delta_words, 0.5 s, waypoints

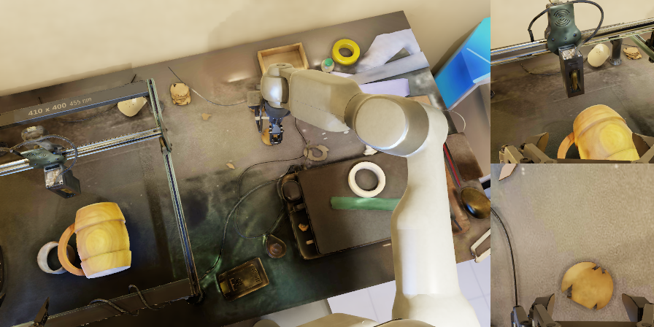R 84 1130 467, 0 100 0, -8 0 100, 72. L -441 841 -10, 5 58 81, 100 3 -7, 89. Camera 1163, 0 95 31, 100 0 0

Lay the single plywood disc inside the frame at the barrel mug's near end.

R left 7 down 26 near 2 cw 1 close 1
